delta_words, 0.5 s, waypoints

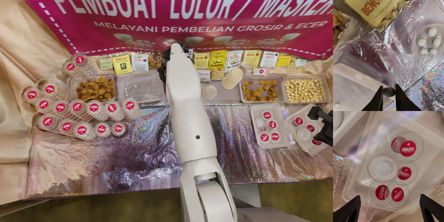R 628 678 124, 12 99 6, 58 -12 81, 74. L 40 700 322, -1 100 0, 67 1 -74, 15. Base. Camera 775, 3 96 28, 100 -3 0

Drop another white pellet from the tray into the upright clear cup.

R right 0 open 1 L right 76 down 33 near 1 cw 12 close 2 B500500500
